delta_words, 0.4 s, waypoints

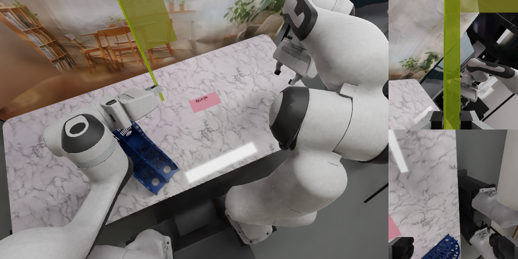R 339 638 454, -31 78 -54, 28 -47 -84, 76. L -106 485 305, 80 12 59, 49 -70 -52, 14. Camera 986, 0 93 35, 100 0 0

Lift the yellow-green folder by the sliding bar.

R left 2 near 2 tipaway 0 open 2 L left 28 up 49 near 24 tipaway 17 cw 6 tipright 15 close 14
